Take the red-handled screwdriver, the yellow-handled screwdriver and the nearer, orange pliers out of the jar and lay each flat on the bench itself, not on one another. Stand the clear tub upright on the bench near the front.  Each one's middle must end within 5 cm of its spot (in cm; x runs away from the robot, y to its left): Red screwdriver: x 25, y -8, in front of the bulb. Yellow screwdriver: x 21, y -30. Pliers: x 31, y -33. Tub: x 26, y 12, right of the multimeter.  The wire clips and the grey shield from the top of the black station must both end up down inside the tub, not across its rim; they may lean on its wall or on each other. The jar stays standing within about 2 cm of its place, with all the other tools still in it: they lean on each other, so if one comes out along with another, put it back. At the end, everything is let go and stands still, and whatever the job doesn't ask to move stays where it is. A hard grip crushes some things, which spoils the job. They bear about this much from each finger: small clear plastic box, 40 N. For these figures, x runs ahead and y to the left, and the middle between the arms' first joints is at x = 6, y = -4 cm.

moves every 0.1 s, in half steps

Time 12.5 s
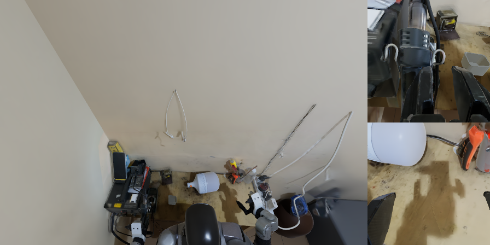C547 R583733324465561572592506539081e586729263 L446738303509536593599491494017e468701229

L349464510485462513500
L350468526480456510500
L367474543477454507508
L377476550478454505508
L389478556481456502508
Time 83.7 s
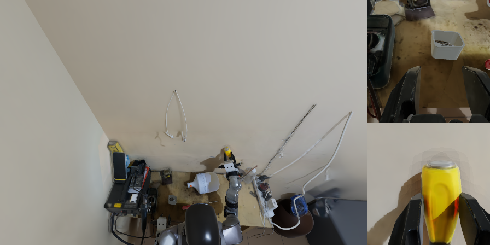C547 R563691376494484599590457498028e566735308 L474754308507543590600501491036e486715228

R476458500500500500490
R490486502
R496492500
hold
R500496500
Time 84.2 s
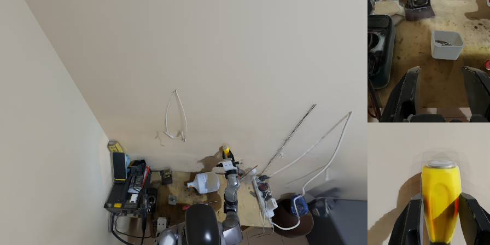C547 R561689376495485599590457498028e566732312 L474754308507543590600501491036e486715228

R500494500
R500494500
R499496502
hold
hold
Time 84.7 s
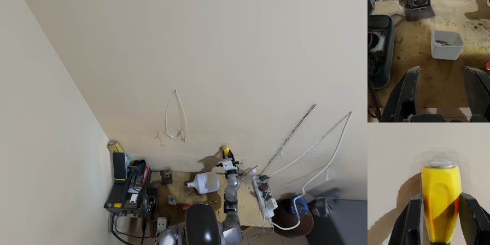C547 R561688376495484599590457498028e565732312 L474754308507543590600501491036e486715228

hold
hold
R493502497498494504490
R485506495497490505490
R463514485493476514490
R446520479490464522490
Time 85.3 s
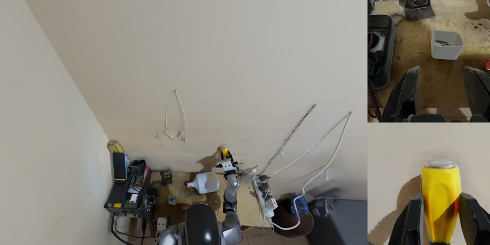C547 R557689375487486598592461506028e565732311 L474754308507543590600501491036e486715228

R438538468484454525490
R438552462479450525490
R454570456472452502490
R467576453470454479490
R482588449468456465490
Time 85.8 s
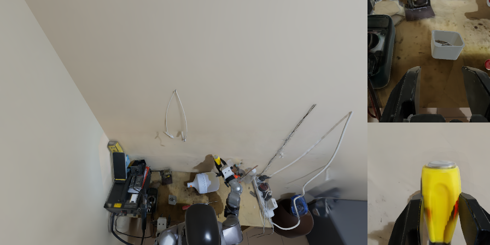C547 R548703366456504590584468543028e568736305 L474754308507543590600501491036e486715228

R485596447466456464490
R493602441465460461490
R499602437465462461490
R502600430464466459490
R503600428462470458490
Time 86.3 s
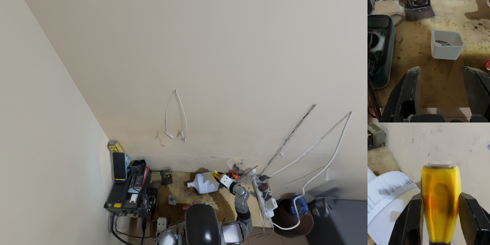C547 R548725353442544568556461573028e581734293 L474754308507543590600501491036e486715228

R506600426461472455490
R510600423461474455490
R514598423463476456490
R518596424466478460490e537462454
R523596424469482463490e531462453
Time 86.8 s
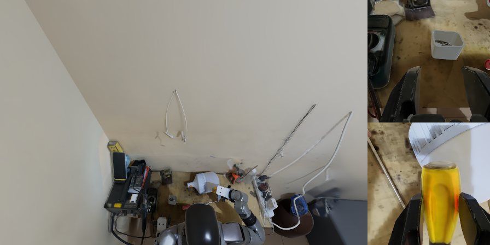C547 R552747336453579540528470591028e590728282 L474754308507543590600501491036e486715228

R522596422469484468490
R520592421470484470490
R528588427471486468490
R526574441475488473490
R521560457479492479490
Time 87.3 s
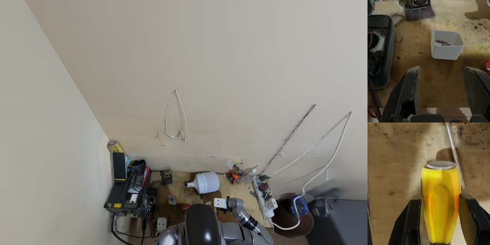C547 R556766321469594516510486599028e593722277 L474754308507543590600501491036e486715228

R514546471488498488490
R510538483494502495490
R508532488
R506528492
R505518494498502499520
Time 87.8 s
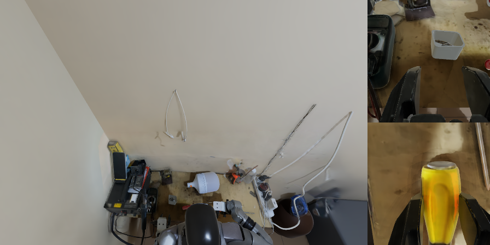C547 R557773318472595513508489599029e593723276 L474754308507543590600501491036e486715228

R505510494498502499520
R505504494498504499516
R505504494
R505504494
R505502494
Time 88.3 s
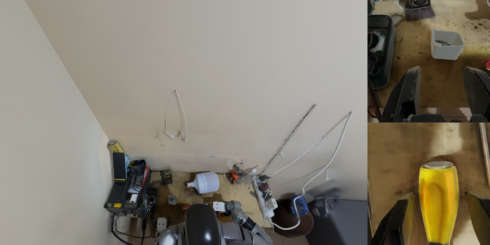C547 R557774318473595513509489599046e592724275 L474754308507543590600501491036e486715228

R504500495
hold
hold
hold
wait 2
R500488500
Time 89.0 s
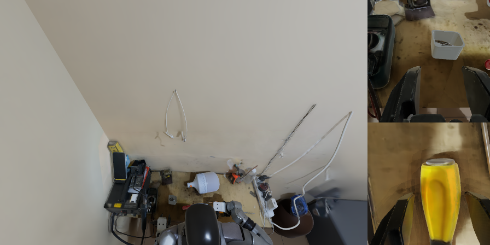C547 R558774318473595513510489599046e593723275 L474754308507543590600501491036e486715228

R500474500
R505460504503504504500
R508454511507508508500
R510460516518520518500
R511468523529530527500
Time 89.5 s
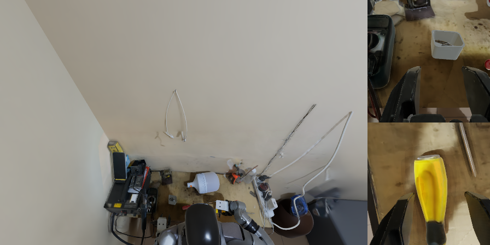C547 R559767318469593521520485597046e592722270 L474754308507543590600501491036e486715228

R516472532540536532500
R521470541545538532500
R527470541545540532495
R526472539544540534495
R529474538544540534494
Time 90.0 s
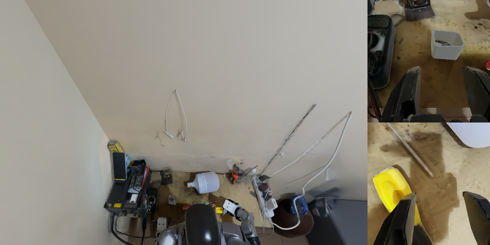C547 R564762326461570559555466576041e582727254 L474754308507543590600501491036e486715228

R531474537541540535500
R533474533538540536500
R534476531536540537500
R536478531534540536500
R538478531534540536500
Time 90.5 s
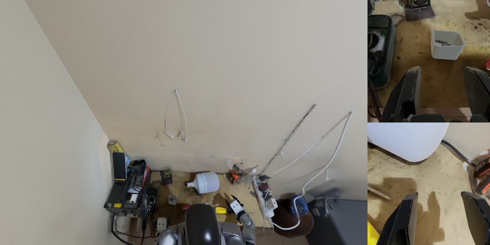C547 R571757334470540587584467544039e570734251 L474754308507543590600501491036e486715228

R543476531534540536500
R545476532533540538500
R546476533531540537500
R547478531531542537500
R544480528530538534500
